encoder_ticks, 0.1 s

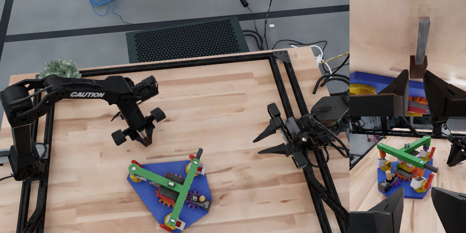R joints 13 12 17 -24 0 0, -45 -235 186, -19 92 -33, 98 20 0, 29. L joints 25 115 71 -42 36 -92, 52 82 34, -52 -28 -81, 44 -90 2, 13. Camera -247 8 884, 41 -3 -91, -10 -99 -2
2192,2183,2240,1773,2045,2049,29,2334,3352,2861,1565,2462,996,13

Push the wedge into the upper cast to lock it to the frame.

2192,2183,2240,1773,2045,2049,29,2303,3339,2928,1493,2405,1143,0
